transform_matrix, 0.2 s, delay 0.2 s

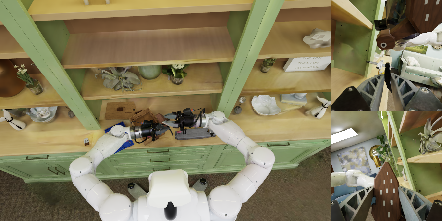R 453 -3 328, 3 99 15, 95 2 -31, 40. L 468 -18 210, 8 -100 2, -97 -7 22, 9. Camera -85 4 1265, 54 -2 -84, -7 -100 -2
right matrix: 0.306 0.952 0.028 0.453 -0.150 0.019 0.989 -0.003 0.940 -0.306 0.149 0.328; gripper: 0.040
left matrix: 0.218 -0.973 0.078 0.468 0.041 -0.071 -0.997 -0.018 0.975 0.220 0.024 0.210; gripper: 0.009

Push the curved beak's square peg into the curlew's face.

right matrix: 0.308 0.951 -0.005 0.450 -0.157 0.056 0.986 0.003 0.938 -0.303 0.167 0.316; gripper: 0.000
left matrix: 0.266 -0.959 0.096 0.468 0.105 -0.071 -0.992 -0.027 0.958 0.274 0.081 0.211; gripper: 0.000
